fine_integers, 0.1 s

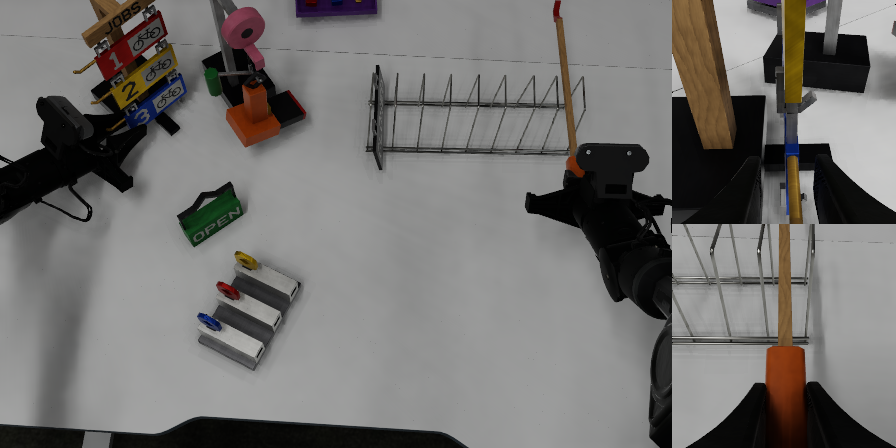R 460 -339 100, 78 4 -63, 5 -100 0, 20. L 533 279 43, 73 -61 -30, -65 -76 -2, 26. Camera 4 -54 954, 40 3 -92, 7 -100 0
45974,-33925,10037,-28156,-673,-13458,1970,53290,27881,4258,21194,-7930,15581,2639

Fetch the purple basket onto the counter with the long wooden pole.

46406,-33734,14130,-28052,-726,-13791,0,53058,28021,4195,21201,-7929,15558,2879
